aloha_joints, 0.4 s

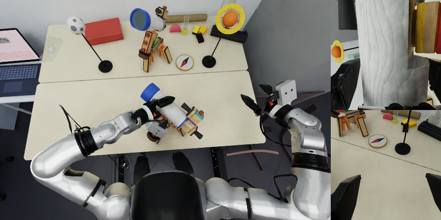R joints -52 -114 55 11 96 17 44, 317 -311 242, 80 38 -46, 42 -91 0, 75. L joints -117 72 -100 -31 -16 5 -13, 291 -16 217, 46 -76 -47, -23 41 -88, 72. Camera 138 0 703, 27 -1 -96, -5 -100 0
[-2.044, 1.257, -1.751, -0.538, -0.272, 0.096, -0.231, 0.88, -0.916, -1.992, 0.963, 0.196, 1.667, 0.303, 0.772, 0.92]

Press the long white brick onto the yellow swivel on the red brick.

[-2.087, 1.262, -1.750, -0.601, -0.298, 0.207, -0.269, 0.57, -0.916, -1.992, 0.963, 0.196, 1.667, 0.303, 0.772, 0.92]
